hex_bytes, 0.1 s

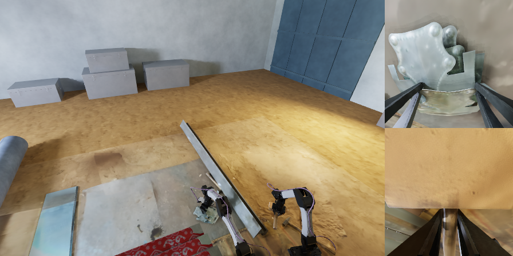R 726 1515 1045, -1 100 -3, 90 0 -43, 25. L 124 1561 1126, -9 99 -4, 56 8 83, 89. Camera 1599, 0 52 85, 100 0 0

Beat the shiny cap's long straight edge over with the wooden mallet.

800800800800800800FFF8028007F7800800800001
